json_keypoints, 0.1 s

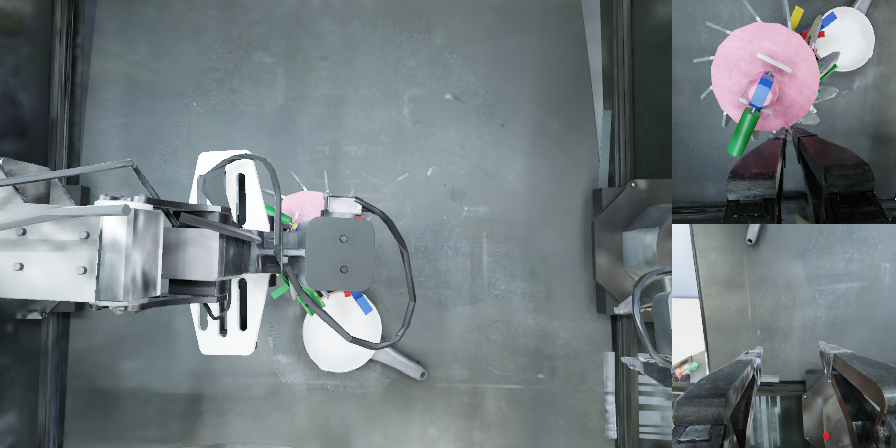R -87 -292 242, -18 39 -90, 98 -2 -20, 42. L -5 74 275, 0 -20 -98, -100 -2 0, 0. Camera -4 6 721, 6 0 -100, 0 -100 0
{"right": {"points": [-65.3, -338.4, 350.5, -117.1, -290.8, 248.4, -56.5, -292.3, 235.8]}, "left": {"points": [-5.5, 97.7, 392.4, -14.9, 73.7, 274.8, 5.1, 74.2, 274.7]}}

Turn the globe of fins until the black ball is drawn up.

{"right": {"points": [-65.2, -338.5, 350.3, -117.1, -290.9, 248.2, -56.3, -292.4, 235.5]}, "left": {"points": [7.3, 104.6, 398.2, -1.2, 79.7, 280.7, 18.8, 80.2, 280.8]}}
